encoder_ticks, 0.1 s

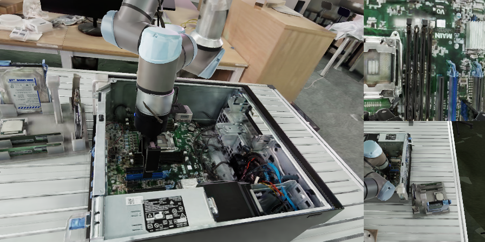R joints 54 -85 138 -151 -85 55, 417 -111 32, 16 -1 -99, 99 -1 16, 87. Camera 763 -214 491, -70 34 -63, 25 94 23
2659,1079,3619,330,1076,2673,87

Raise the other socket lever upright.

2664,1086,3611,330,1075,2678,87
